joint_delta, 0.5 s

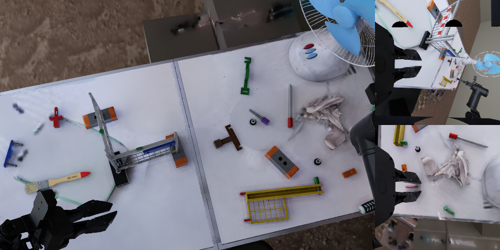R joints -1 -33 -14 -87 58 83 92, 278 -573 13, -1 0 -100, -8 -100 0, 26. L joints -62 77 -100 -107 55 4 -35, 334 168 103, 8 -77 -63, -93 -28 22, 20. Camera 150 21 1112, 32 -11 -94, -33 -94 0

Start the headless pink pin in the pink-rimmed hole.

R503491503493503511519474 L501497500484516506526501
